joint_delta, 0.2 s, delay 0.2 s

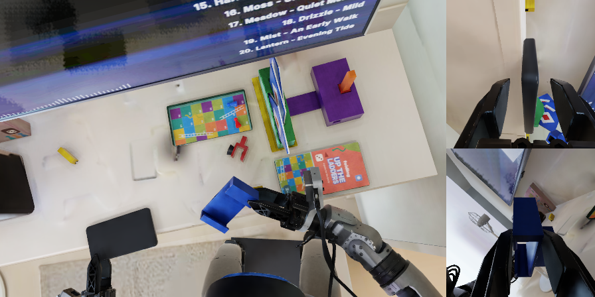R joints -15 -40 36 -21 85 9 34, 199 23 129, 27 92 28, 67 3 -74, 25. L joints 29 23 63 29 -74 67 -64, 72 351 8, 100 4 -1, 1 0 100, 41. Camera 156 -6 850, 18 12 -98, 3 -99 -12

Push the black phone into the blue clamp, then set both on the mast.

R500500500500500500500475 L480490515482479509548459
